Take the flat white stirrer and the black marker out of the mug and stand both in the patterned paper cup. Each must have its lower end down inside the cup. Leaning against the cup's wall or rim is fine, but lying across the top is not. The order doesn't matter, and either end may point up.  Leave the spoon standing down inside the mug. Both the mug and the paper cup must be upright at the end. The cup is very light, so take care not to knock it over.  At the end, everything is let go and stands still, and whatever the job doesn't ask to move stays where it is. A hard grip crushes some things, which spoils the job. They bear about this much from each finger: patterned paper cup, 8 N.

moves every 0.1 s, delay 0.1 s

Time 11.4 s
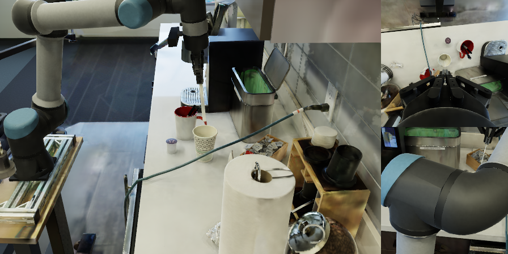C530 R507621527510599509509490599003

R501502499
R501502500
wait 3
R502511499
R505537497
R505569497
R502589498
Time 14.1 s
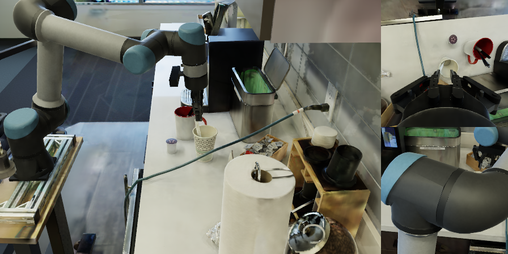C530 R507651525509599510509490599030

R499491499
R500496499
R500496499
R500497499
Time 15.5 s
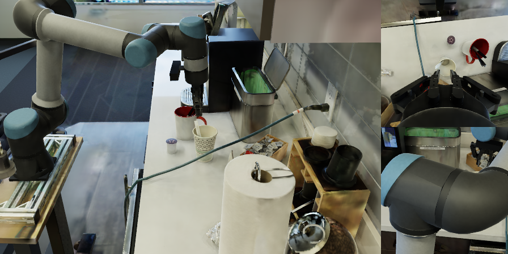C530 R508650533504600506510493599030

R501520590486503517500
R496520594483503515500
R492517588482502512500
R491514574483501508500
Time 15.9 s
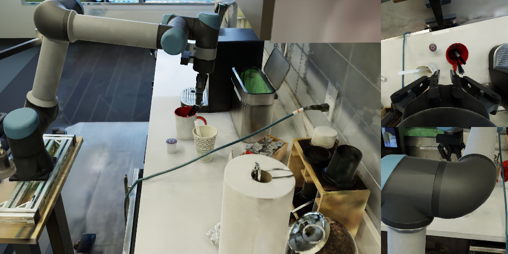C530 R507655565486598487513515598030

R493510550488500505500
R496507523494500502500
R499504506
R500504501
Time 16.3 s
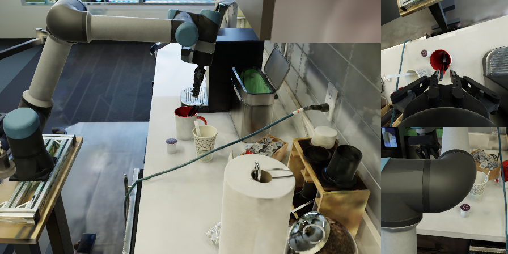C530 R505657577482596477513525596030

R500503501
R500503501
R500503501
R500503500
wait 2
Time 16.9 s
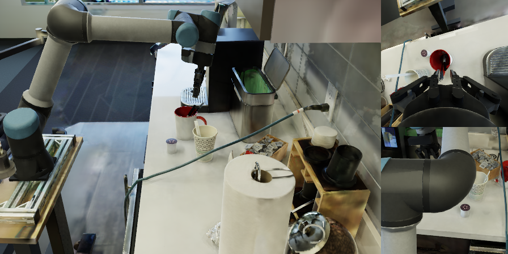C530 R505658577482596477513525596030

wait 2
R498511498500499500500
R494530494500497500500
R492537492500497501500
R495523493
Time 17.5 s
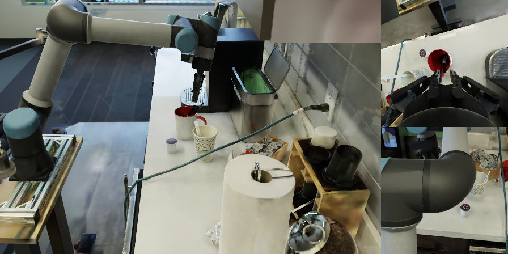C530 R503667576482595476510526596030

R499505497
hold
hold
hold
R500499499500500499470
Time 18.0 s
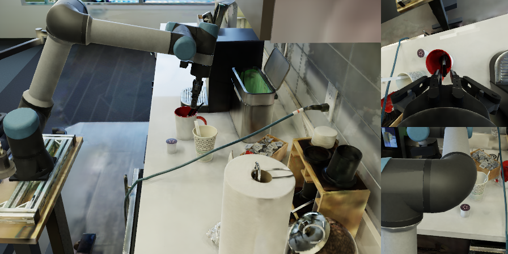C530 R503668575481595476510526596030

R500499499500500499470
R500499500500500500472
R500499500500500500487
R500499500500500500491
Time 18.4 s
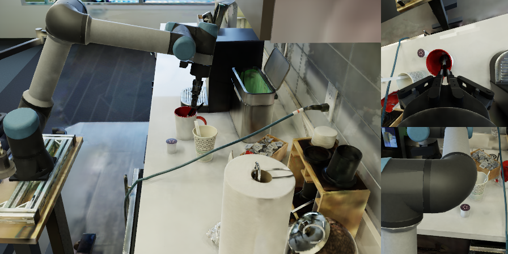C530 R503668575482595476510526596010

R500500500500500500491
R500500500500500500491
hold
hold
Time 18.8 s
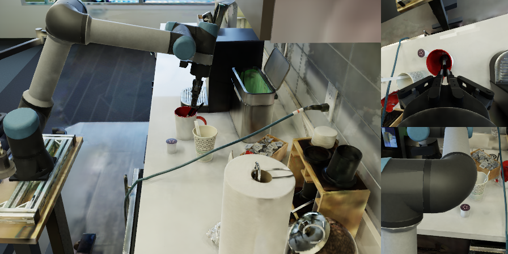C530 R503668575482595476510526596010

hold
hold
R502494501
R504488501
R505484502
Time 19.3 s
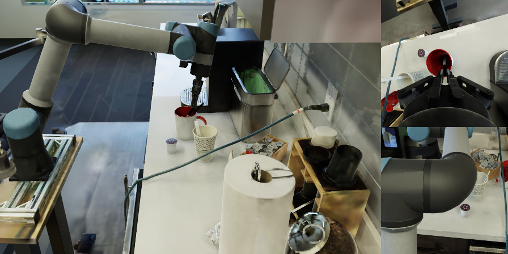C530 R503666575482596476510526596010

R505485502
R504489502
R503489502
R502488502500500499491
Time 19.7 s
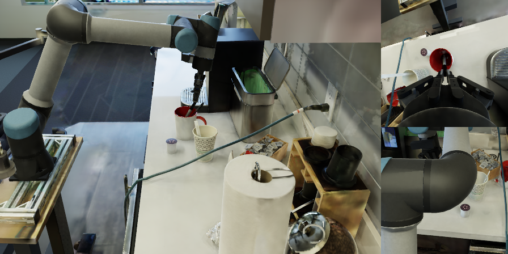C530 R505661575482596476510526596010

R502485502
R501484502501500498491
R501483502
R501483502501500498491
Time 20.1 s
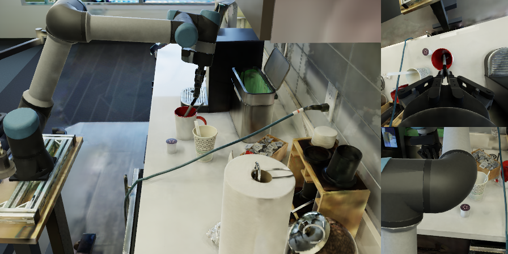C530 R505656576484596477510525596010

R502486502
R499486501501500497491
R497484500501500496491
R495482500501500495491
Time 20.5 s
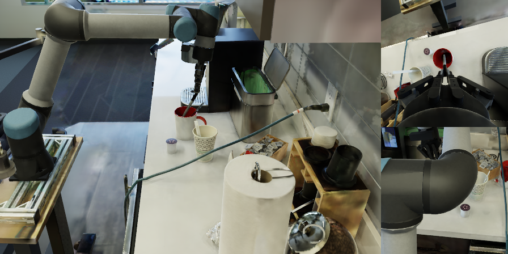C530 R505651576487597478511524597010

R496483499501500496491
R495484499502500496491
R495484499502500496491
R496485500502500496491
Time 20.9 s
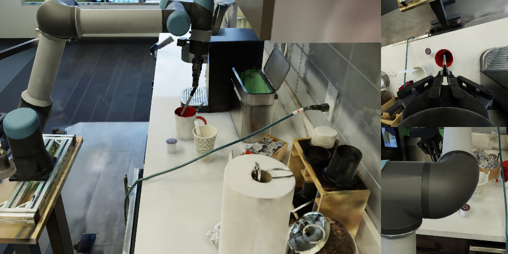C530 R504645575491598480512521597010

R496485499501500496491
R496485499501500496491
R495484498501500495491
R495484499502500495491
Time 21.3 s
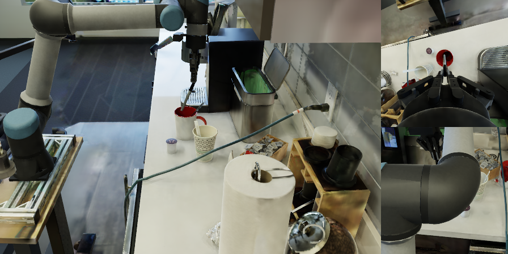C530 R503640575496598481513520597010

R496487499502500496491
R498493500
R499498500
hold
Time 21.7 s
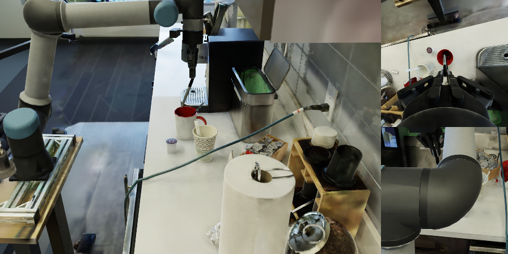C530 R502636575499598482514518597010

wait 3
R513498477502500497491
R539493423505500488491
R556486370506500480491
R540488399504500485491
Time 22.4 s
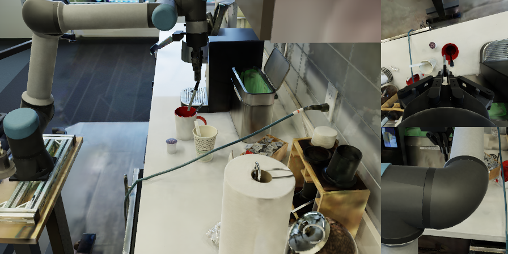C530 R513634552512598487515511598010

R522490428501500489491
R507496474500500496491
R505498479500500497491
hold
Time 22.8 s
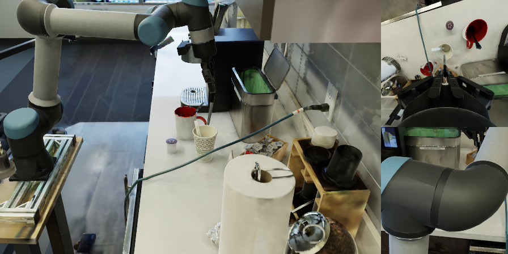C530 R518632534521597488516509598010

hold
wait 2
R504521500
R507565499500500502491
R506605500500500503491
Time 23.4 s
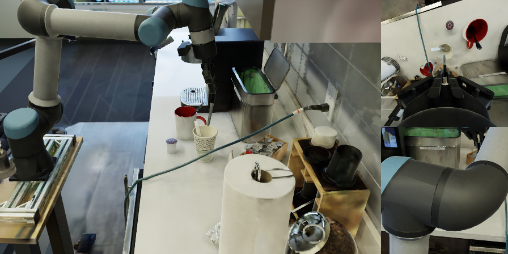C530 R519639534520597488516509598010

R501600501500500504491
R498556501
R499517500
R500502500
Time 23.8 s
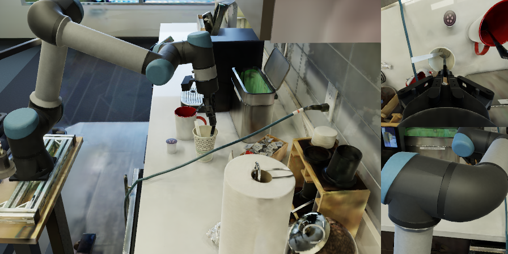C530 R519664534517598488516509598010

hold
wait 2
R500501500500500500521
R500500501500500500521
R500500501500500500521
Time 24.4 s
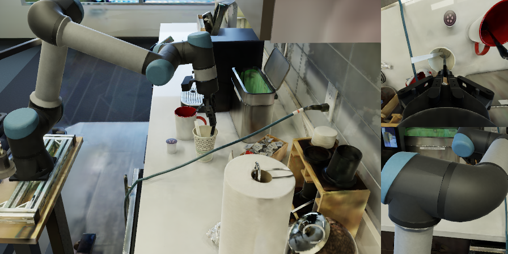C530 R520664534517598488516509598020

R499499501500500500511
R499493500
R498488501
R497482502
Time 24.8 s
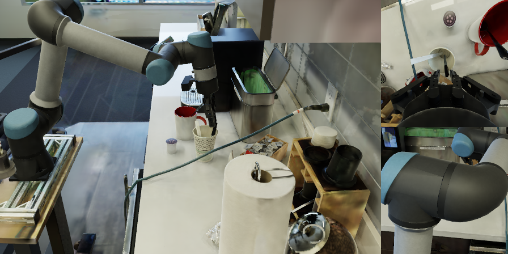C530 R519663534517598488516509598031

R497482502
R498481501500500499517
R499481501500500499517
R499483501500500499516
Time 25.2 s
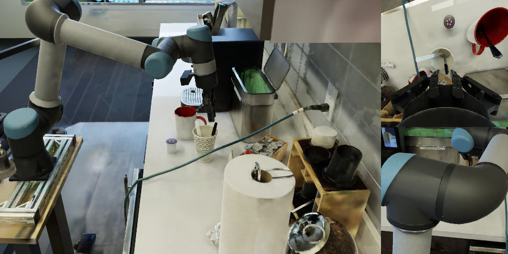C530 R518658535517598488516509598044

R500483500500500499522
R500482500500500499519
R500483500500500499517
R500483500500500500524
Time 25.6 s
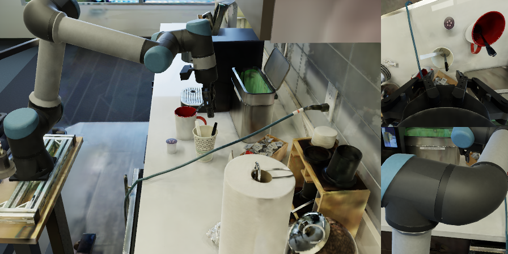C530 R518653535517598488516509598066

R500482500500500500519
R500483500500500499517
R499490500500500499505
R499494500
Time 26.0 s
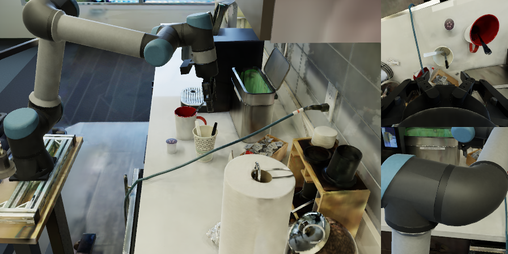C530 R518649535517598488516509598085

R500496500
R500496500
R500497500
R500497500
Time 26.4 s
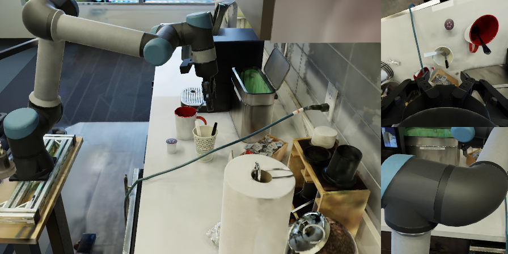C530 R518649535517598488516509598085

R500498500
hold
hold
hold
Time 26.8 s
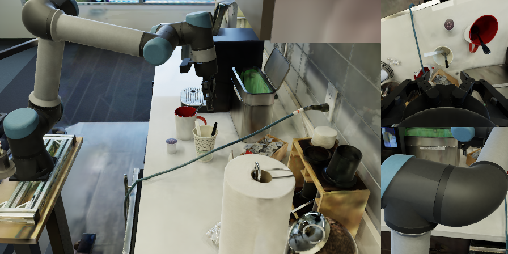C530 R518648535517598488516509598085

hold
hold
hold
hold
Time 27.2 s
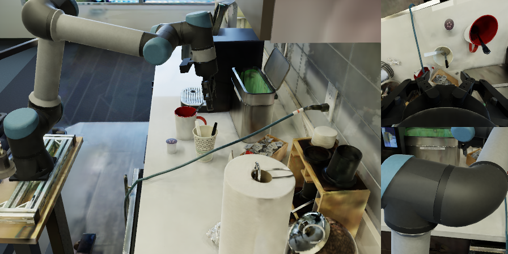C530 R518648535517598488516509598085

hold
hold
hold
hold
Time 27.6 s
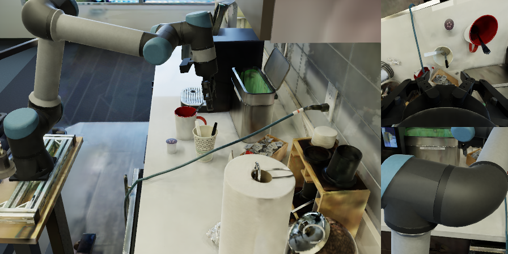C530 R518648535517598488516509598085

hold
hold
hold
hold
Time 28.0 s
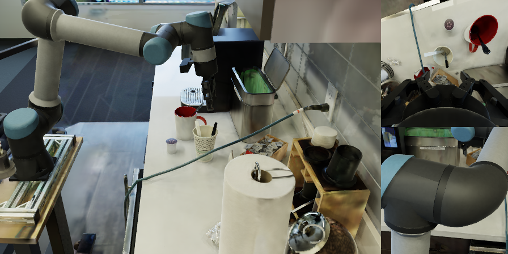C530 R518648535517598488516509598085

done
